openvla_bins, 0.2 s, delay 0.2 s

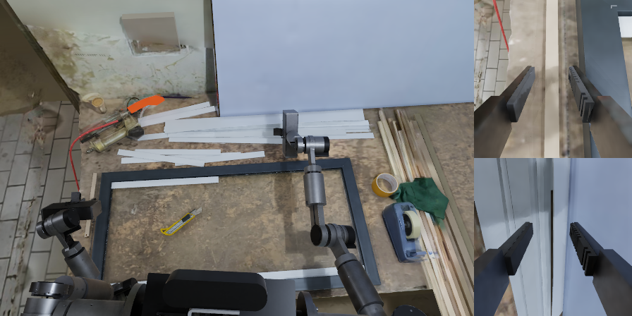R 187 -125 1357, -2 -28 96, -3 -96 -28, 36. L -543 155 1254, -4 -14 99, 100 -6 3, 32. Camera 1221, 0 -46 -89

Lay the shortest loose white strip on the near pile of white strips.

128 128 128 128 128 128 101 128 125 121 128 128 128 89
